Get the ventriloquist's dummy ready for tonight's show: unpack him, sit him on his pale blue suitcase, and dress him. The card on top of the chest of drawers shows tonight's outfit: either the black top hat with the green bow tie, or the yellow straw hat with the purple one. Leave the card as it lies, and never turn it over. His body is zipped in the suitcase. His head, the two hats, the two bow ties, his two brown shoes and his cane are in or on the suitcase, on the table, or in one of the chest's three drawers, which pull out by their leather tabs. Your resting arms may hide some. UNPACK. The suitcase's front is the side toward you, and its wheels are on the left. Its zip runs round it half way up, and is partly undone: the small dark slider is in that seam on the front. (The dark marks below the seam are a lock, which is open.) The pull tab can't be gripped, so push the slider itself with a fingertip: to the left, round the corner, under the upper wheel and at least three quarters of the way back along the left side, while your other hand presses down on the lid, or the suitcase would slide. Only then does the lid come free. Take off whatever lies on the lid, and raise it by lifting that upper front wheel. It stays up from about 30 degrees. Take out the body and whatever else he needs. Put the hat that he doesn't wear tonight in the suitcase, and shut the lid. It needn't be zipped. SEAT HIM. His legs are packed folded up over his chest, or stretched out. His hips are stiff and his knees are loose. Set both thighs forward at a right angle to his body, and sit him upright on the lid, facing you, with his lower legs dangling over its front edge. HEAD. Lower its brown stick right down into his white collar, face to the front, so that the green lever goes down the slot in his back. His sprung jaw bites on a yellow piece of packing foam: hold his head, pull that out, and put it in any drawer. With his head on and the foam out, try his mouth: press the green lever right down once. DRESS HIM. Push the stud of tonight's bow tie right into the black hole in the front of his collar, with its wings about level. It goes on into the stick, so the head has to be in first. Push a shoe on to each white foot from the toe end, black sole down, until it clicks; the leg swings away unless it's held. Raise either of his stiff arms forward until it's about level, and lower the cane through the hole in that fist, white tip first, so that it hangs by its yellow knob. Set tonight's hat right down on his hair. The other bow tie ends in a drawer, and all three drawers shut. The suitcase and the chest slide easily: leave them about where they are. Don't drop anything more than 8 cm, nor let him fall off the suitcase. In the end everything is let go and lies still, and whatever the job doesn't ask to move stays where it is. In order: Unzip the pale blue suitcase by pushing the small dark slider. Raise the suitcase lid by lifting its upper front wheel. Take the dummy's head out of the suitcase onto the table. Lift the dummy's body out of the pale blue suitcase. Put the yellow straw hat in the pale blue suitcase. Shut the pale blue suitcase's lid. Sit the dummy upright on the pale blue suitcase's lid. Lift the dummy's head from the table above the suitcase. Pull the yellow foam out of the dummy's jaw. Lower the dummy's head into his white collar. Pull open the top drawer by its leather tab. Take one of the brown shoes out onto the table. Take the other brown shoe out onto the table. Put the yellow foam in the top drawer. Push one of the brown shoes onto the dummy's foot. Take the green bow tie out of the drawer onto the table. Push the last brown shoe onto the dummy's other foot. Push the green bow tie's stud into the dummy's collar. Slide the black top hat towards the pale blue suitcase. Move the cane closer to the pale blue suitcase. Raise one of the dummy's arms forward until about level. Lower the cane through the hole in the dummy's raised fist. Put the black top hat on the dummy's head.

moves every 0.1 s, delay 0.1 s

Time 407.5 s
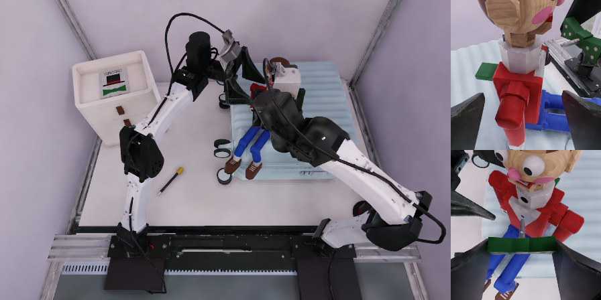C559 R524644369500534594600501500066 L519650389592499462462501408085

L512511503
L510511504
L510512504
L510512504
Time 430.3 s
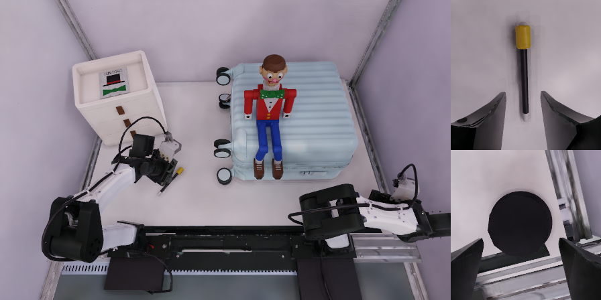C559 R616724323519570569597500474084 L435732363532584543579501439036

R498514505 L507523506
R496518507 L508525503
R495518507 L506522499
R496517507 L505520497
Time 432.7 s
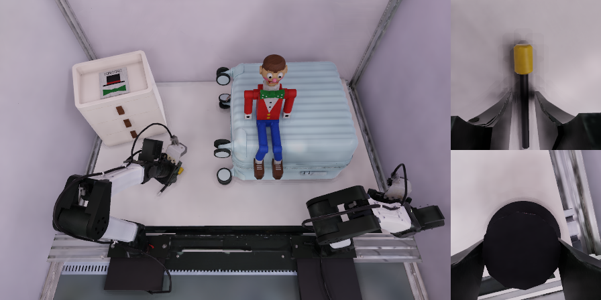C559 R616733328518571569597501474072 L439742366532584544580501440008

R500500500500500500460 L500499500500501500493
R500500500500500500460 L500499500500501500493
R500500500500500500460 L500499500500501500493
hold
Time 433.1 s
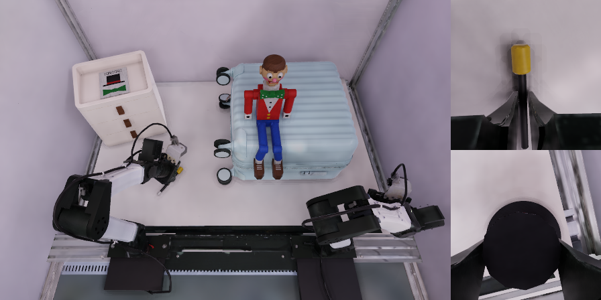C559 R616733328518571569597501474072 L439742366532584544580501439008

hold
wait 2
R500499502 L500495499
R500498504 L501490499
R500497509 L503482497500498500493
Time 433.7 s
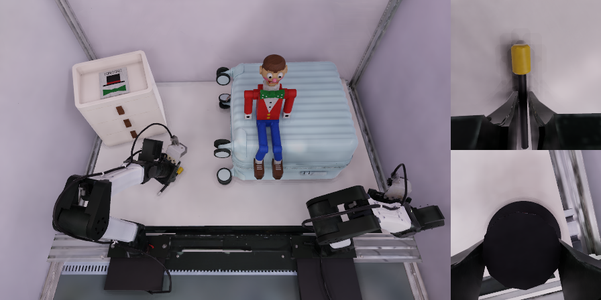C559 R616733328517571569597501474072 L439742366533584543579500439008

R500495513 L506475496500496500493
R501490518 L512477495500488500493
R502485522 L514481495500480500493
R505481526 L514490492500472501493
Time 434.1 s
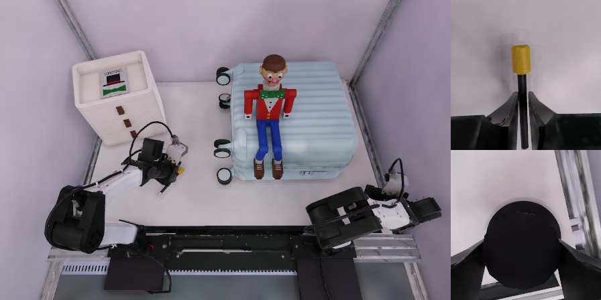C559 R615733332515572568597503476072 L442737363533584544580500440008

R509478529501503497490 L512495491499466501493
R515478533502504496490 L510497491500462501493
R518480537503505495490 L508499490500460501493
R520484540503505496490 L506499490500459501493
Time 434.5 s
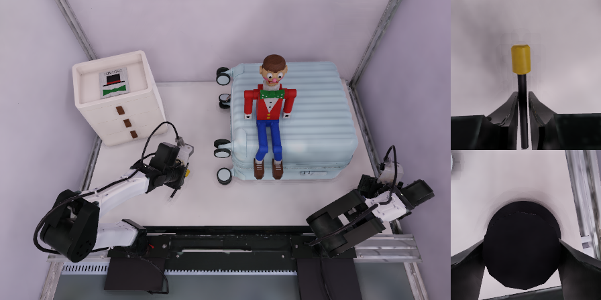C559 R613730342512573568598504478072 L450735357522585549592499460008

R520487542503505496490 L506498491501458501493
R522487542503505496490 L507496494502458501493
R523486542504506494490 L509495496503458501493
R522490533505506494490 L509494497504458501493
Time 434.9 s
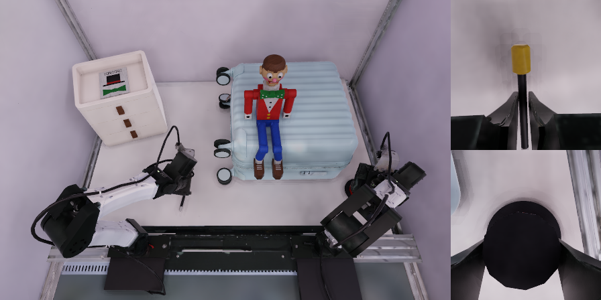C559 R613731352510574566597506478072 L455736351506586550599499489008

R520495524505505494490 L508494495505458502493
R519498515505504494490 L507494494505459503493
R516502511504503494490 L506494493505459503493
R512501508503502495490 L504496495505462503493
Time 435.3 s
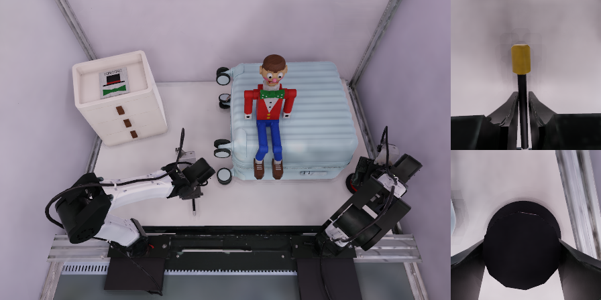C559 R616732357514573567597504475072 L461735347490587548598499520008

R508500505502502496490 L501499495506465504493
R505500503 L496504499506473505493
R504500502 L494506503507481505493
R504500502 L491507507507488505493
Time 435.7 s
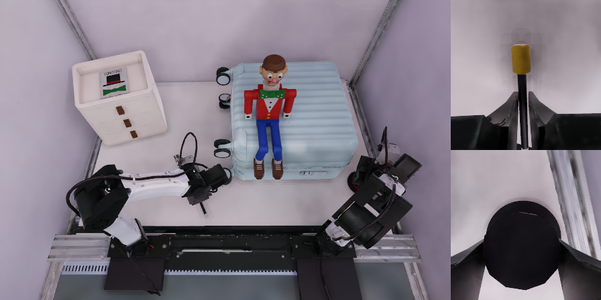C559 R617733358517571568597502474072 L463738344479588543590500544008

R504499502 L493505509507492505493
R504500501 L493506508506495505493
R503499501 L493508508506496505493
R502499501 L493508508506497505493
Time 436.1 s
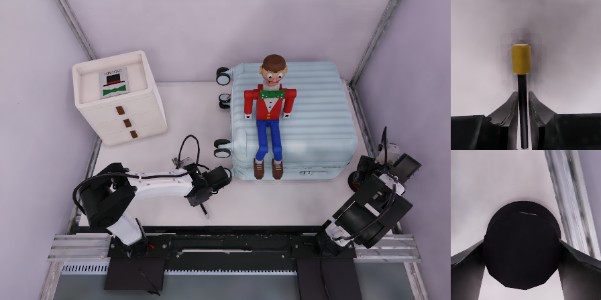C559 R618733358518571568596501474072 L463739344477587543588500548008

L492509507506497505493
L491508506506498506493
L489507506506498506493
L489505506505498506493
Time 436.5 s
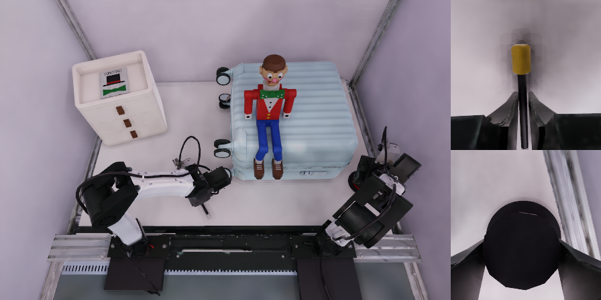C559 R618733358518571568596501473072 L464740344478587543587499549008

L488504506505498506493
L488504505505498507493
L488504505505498507493
L489503505505498506493
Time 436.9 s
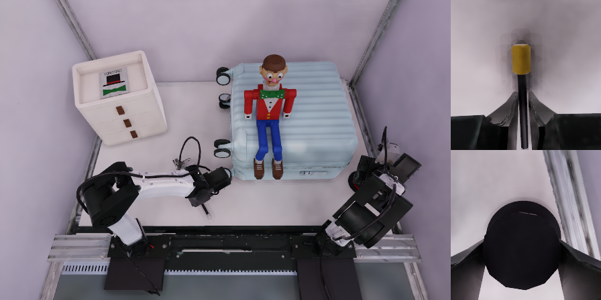C559 R618733358518571568596501473072 L463741345476586544587499549008

L492501504504499505493
L495499503503499503493
L498499502
hold
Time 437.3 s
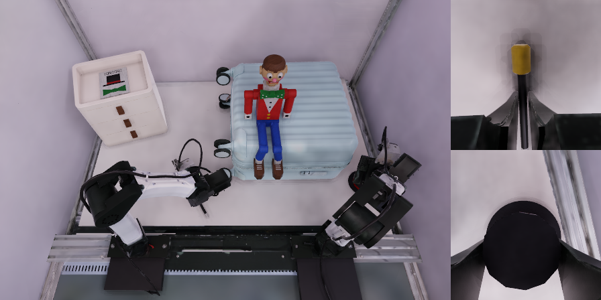C559 R618733358518571568596501473072 L462742346473584547587500550008

hold
hold
R501500500501499500514 L501500499499500499528
R501499500501499500514 L501500499499500499528
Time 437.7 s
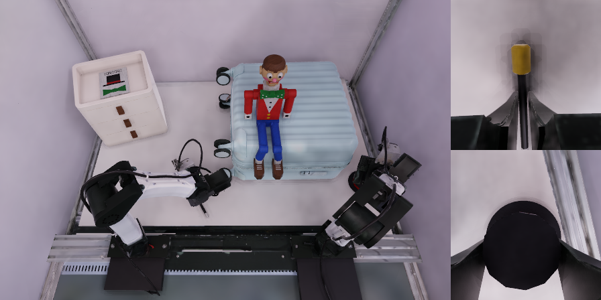C559 R618733358518571568596501473072 L461742346472583547586500550010

R500499500501500500513 L501500499499500500524
hold
hold
hold
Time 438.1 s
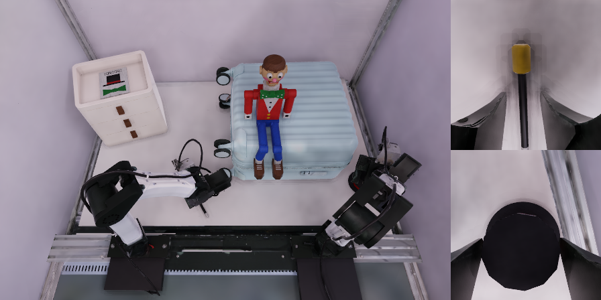C559 R619733359518571568596501473084 L461742346472583547586501550035

hold
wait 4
L502499500
L502499500
L503499500
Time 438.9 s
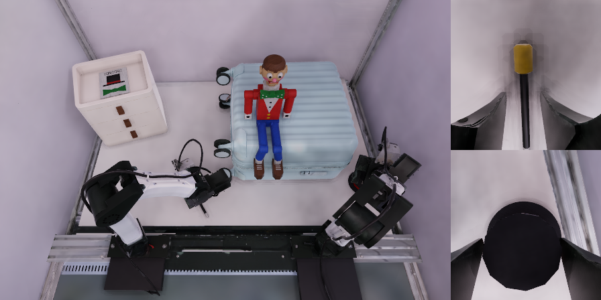C559 R618733359518571569596501474084 L461742346471583547586501550035

L503499500
L503499501
L502499501
hold
hold
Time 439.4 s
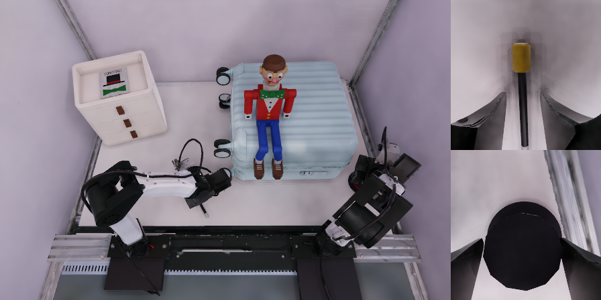C559 R618733359518570569596501474084 L462742346472584547586501550035

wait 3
R500496498 L502492497
R499491497 L504485494
R498480494 L507473488497502496500
R497472492 L507463484494504492500
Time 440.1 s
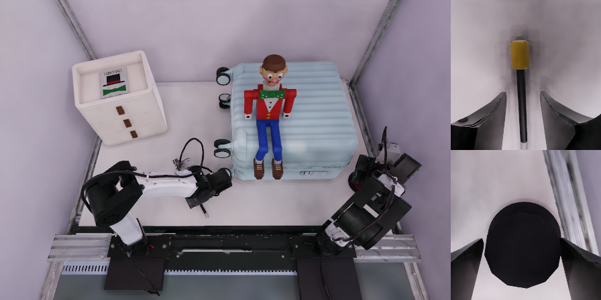C559 R618731358518570569596501474084 L463740345472584546587501550035

R500461490 L506457484488508484500
R503453489499500499500 L507456484484513479500
R502444485500500498500 L508459487483519475465
R498439481499500498500 L510461490485524474465
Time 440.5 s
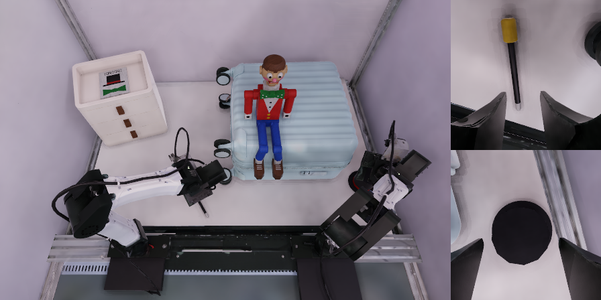C559 R619717356522567571596499472084 L466726342493592538589488545022

R489435480499500498500 L517459493491529472479
R481434481498499498500 L521456495496532471500
R468440484496498500500 L526452502503534470500
R459445485495498501500 L529448509509534468500
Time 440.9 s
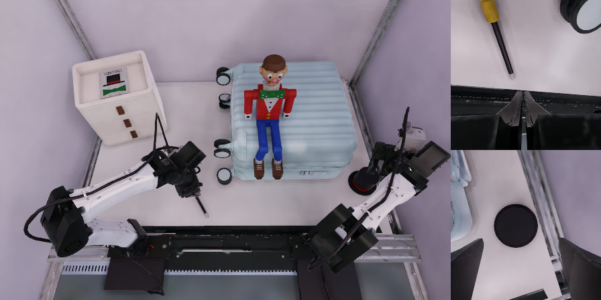C559 R618697352527563573595494471084 L467716340519594528591473530000

R449453488493498502500 L530445515516534468500
R445458488493499503500 L529443518521534468500
R441465487493501504500 L528440521526533469500
R441470486493503505500 L527437524529533470500
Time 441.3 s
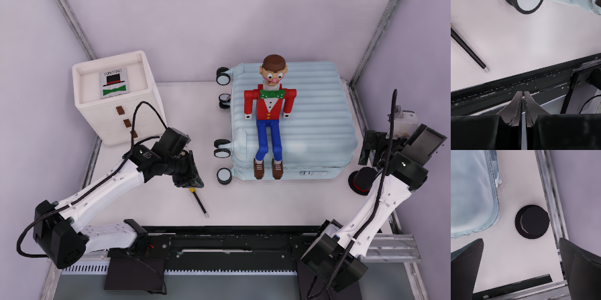C559 R602679352522562575597491479084 L472704343549583526585448505000

R439479484494504506500 L525436527533532472500
R440484483495506506500 L523435529536531473500
R443491488498508507500 L521437531538530475500
R446492494501510506500 L519440532540529477500
